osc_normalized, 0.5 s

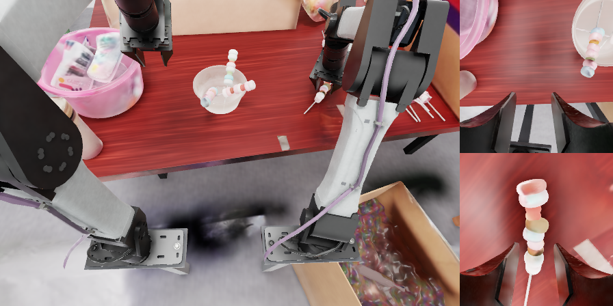R 461 -327 32, 31 -32 -90, -55 -83 11, 42. L 355 146 226, 48 9 -87, 6 -100 -7, 43. Camera -83 -3 566, 50 -3 -87, -3 -100 1

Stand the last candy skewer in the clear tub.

[0.002, -0.003, 0.001, 0.000, 0.000, 0.000, 0.02, 0.002, 0.003, 0.003, 0.009, -0.007, 0.006, 0.02]
